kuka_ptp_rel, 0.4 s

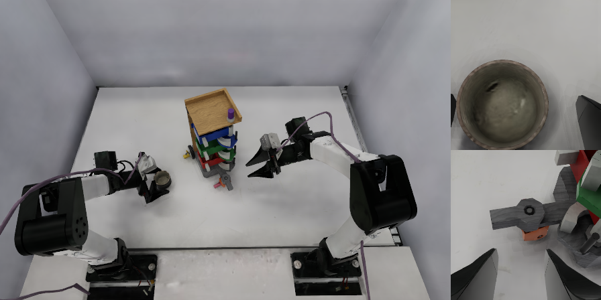R joints 13 96 56 -34 -75 -77, 268 -85 125, -14 96 -25, 98 16 7, 34. L joints 9 89 29 -3 62 58, 275 214 36, 36 -84 -41, -91 -41 3, 88. Camera -109 9 852, 53 -2 -85, -2 -100 1

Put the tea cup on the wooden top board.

R: PTP_REL {A1 0.24, A2 -0.19, A3 0.45, A4 -0.43, A5 0.07, A6 0.00}
R: GRIP(33.6)
L: PTP_REL {A1 0.03, A2 0.12, A3 -0.11, A4 0.24, A5 0.21, A6 -0.27}
L: GRIP(88.4)
